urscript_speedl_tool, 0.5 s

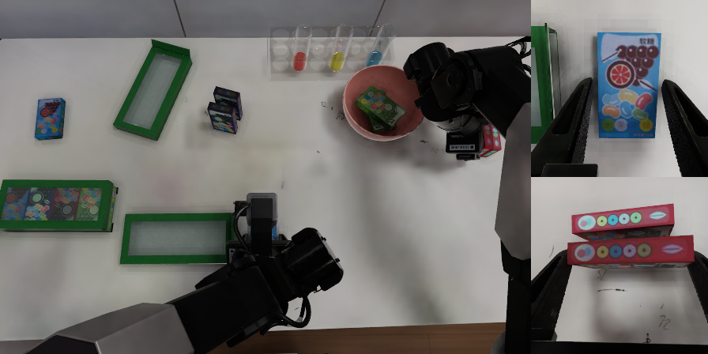R 382 571 272, 70 71 12, -10 26 -96, 88. L -5 599 80, -1 86 50, 100 1 1, 56. Camera 622, 0 95 31, 100 0 0

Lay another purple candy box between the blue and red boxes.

speedl(in_tool([-0.076, 0.147, -0.179, -0.19, -1.00, 0.12]), a=5) # right
rq_move(39) # right
speedl(in_tool([0.038, -0.007, -0.048, -0.01, 0.06, 0.01]), a=5) # left
rq_move(107) # left
